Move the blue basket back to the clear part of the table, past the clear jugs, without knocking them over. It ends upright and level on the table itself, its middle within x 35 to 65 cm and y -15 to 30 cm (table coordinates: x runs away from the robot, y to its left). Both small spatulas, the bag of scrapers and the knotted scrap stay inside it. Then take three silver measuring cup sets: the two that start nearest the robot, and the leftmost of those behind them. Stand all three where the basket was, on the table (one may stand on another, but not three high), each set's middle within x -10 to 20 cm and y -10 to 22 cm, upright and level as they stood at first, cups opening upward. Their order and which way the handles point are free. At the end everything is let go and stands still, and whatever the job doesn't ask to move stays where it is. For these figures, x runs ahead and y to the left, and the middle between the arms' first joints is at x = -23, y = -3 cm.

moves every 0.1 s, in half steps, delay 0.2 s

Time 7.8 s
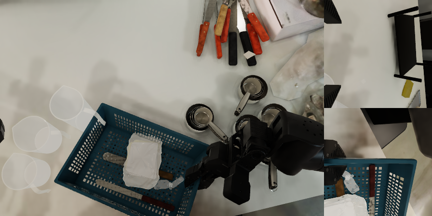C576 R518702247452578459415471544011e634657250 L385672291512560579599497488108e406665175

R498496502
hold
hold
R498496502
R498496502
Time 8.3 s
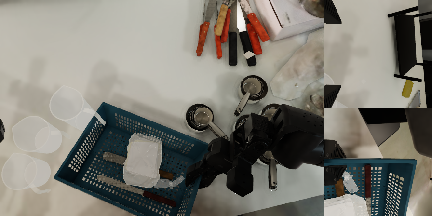C576 R518701248451576456415472545011e635656250 L385672291512560579599497488108e406665175

hold
hold
hold
hold
R498494500495500505490
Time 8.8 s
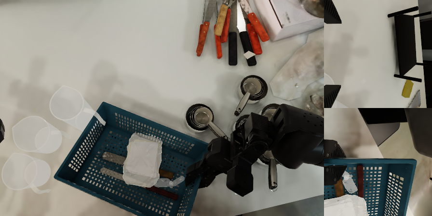C576 R518701248451576456416472545011e635657250 L385672291512560579599497488108e406665175

R498490498489500506490
R502490502485500505490
R502490502482500506490
R499490504480500508490
R502492502480500506490
R502490502480502506490
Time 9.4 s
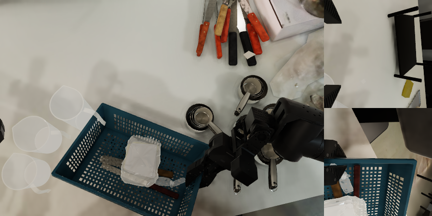C576 R518697248447565446417473549011e634658249 L385672291512560579599497488108e406665175

R500488500480502506490
R500490500482500506490
R500488500482500508490
R500488500480500508490
R500490500480500506490
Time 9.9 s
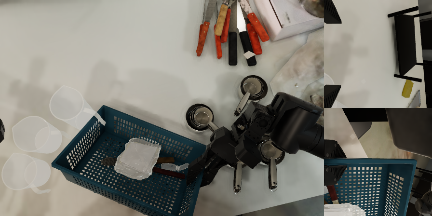C576 R518695248443553437419477553011e633660248 L385672291512560579599497488108e406665175

R500490498480500506490
R501488496478500506490
R499488496479500504490
R499486496479500504490
R497484493479500504490
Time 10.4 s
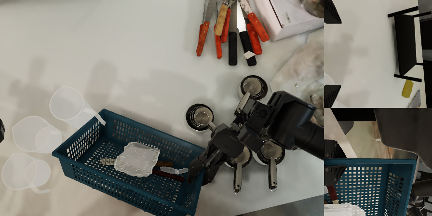C576 R518691248441536428420483558011e630664247 L385672291512560579599497488108e406665175

R497486493479500504490
R496488489481500502490
R495490485485500501490
R499494487492500500490
R500496492
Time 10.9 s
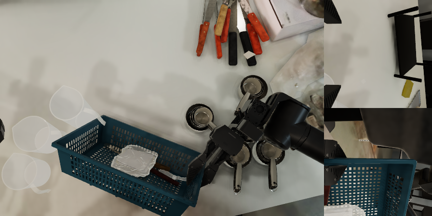C576 R517688246439522424421491560011e629666246 L385672291512560579599497488108e406665175

R501498496
hold
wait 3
R499502485
R497502475
R497502467
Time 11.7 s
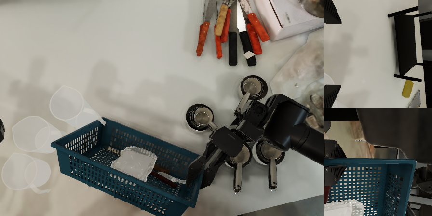C576 R517687245439521424421491561011e629666245 L385672291512560579599497488108e406665175

R499504465
R503504466
R507502467
R505502478
R502504492
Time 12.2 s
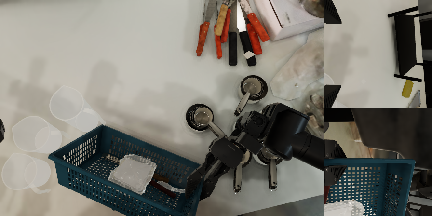C576 R517687237439521424421491561011e632665243 L385672291512560579599497488108e406665175

R500504498
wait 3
R514500493503500497490
R527496487508498493490
R537492489516498491490
R539490492520498492490
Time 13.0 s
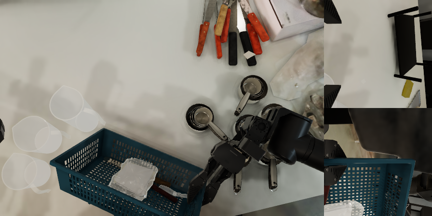C576 R519687234440524424420491560011e635661243 L385672291512560579599497488108e406665175

R532486503524498491490
R522484513528496492490
R516482520530496494490
R511480525530498494490
R510480529530500494490
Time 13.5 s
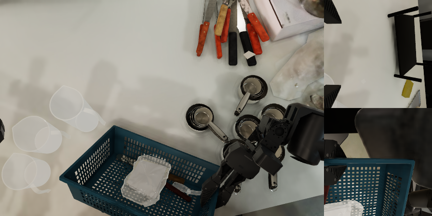C576 R527685235445544429418486555011e642647245 L385672291512560579599497488108e406665175

R510480531530498494490
R513484535530498494490
R514484542532498495490
R515486556532498495490
R515488565532498495490
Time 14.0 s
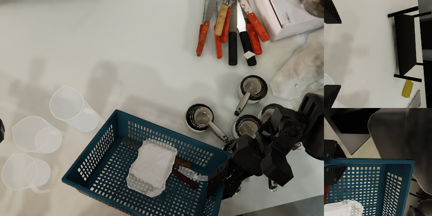C576 R531681243449564442416478550011e645638248 L385672291512560579599497488108e406665175

R514490570528498494490
R513492572526498495490e492516509
R507490561521500498490
R508492547515502499490
R504494528508500502490
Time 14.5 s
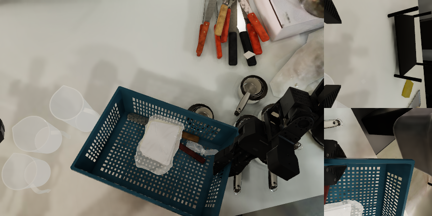C576 R535680258455578457413473542011e645635249 L385672291512560579599497488108e406665175

R501496515
R499494506
R497494505
R497496505
R497496503
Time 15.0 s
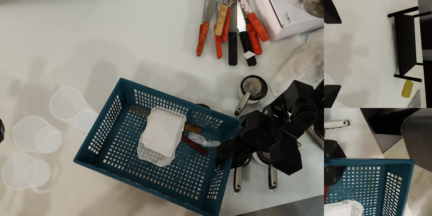C576 R536680260455580459413472541011e645635250 L385672291512560579599497488108e406665175

R499498504
hold
hold
hold
hold
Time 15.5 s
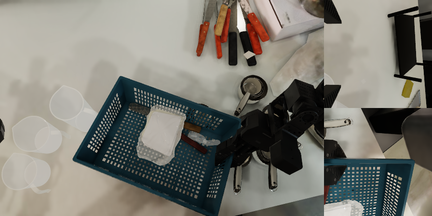C576 R536680261455580460413471541011e645633249 L385672291512560579599497488108e406665175

R510498512502502498490
R521498527506502499490
R541504546507504497490
R556508555505504497490
R568510574505506495490
R572510585507508495490
R554510601508510493490
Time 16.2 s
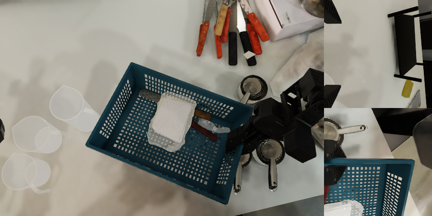C576 R544679271454582465414469541011e647627248 L385672291512560579599497488108e406665175

R534510609508512493490e474614517
R479502608507514504490
R456500609510514500490
R427498593510512500490
R415496584511512498490e430534569
